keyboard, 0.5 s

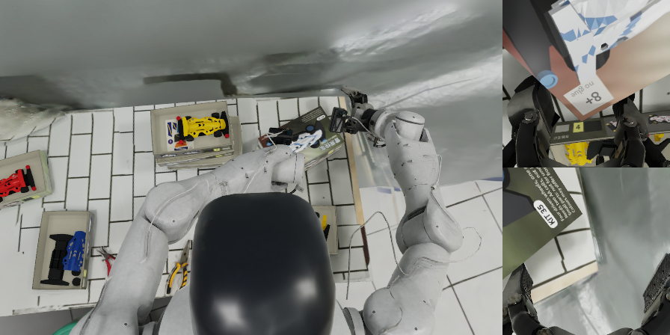R 255 1224 578, -60 56 57, 18 -59 78, 120. L 80 1262 376, 5 97 22, 99 -3 -11, 60. Camera 1321, -1 95 30, 100 1 0

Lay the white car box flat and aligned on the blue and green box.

R> d16 r4 w8 L> r5 s4 z19
